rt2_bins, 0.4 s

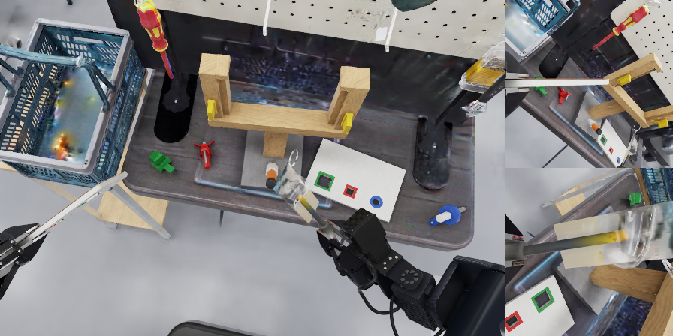R 395 -64 107, 46 55 -69, 80 -60 6, 19. L 266 362 288, 77 -37 -52, -59 -72 -37, 8. Camera 231 46 857, 32 7 -94, 21 -98 0

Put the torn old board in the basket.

0 113 156 142 143 171 92 237 128 127 128 128 128 127 255
